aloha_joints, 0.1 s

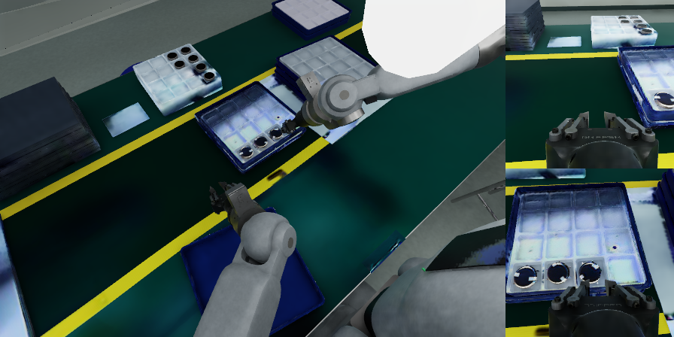R joints 13 46 -76 103 129 -11 60, 551 -179 99, 50 -4 -86, -6 -100 1, 25. L joints 49 -49 26 -114 -69 19 -60, 520 113 92, 81 -5 -58, -6 -100 0, 25. Camera 185 235 760, 41 -31 -86, -61 -79 0
[0.861, -0.853, 0.448, -1.981, -1.201, 0.326, -1.053, 0.25, 0.232, 0.802, -1.332, 1.797, 2.253, -0.193, 1.039, 0.24]

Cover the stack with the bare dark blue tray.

[1.007, -0.680, 0.416, -2.111, -1.158, 0.237, -0.998, 0.26, 0.163, 0.848, -1.302, 1.905, 2.239, -0.069, 1.169, 0.25]
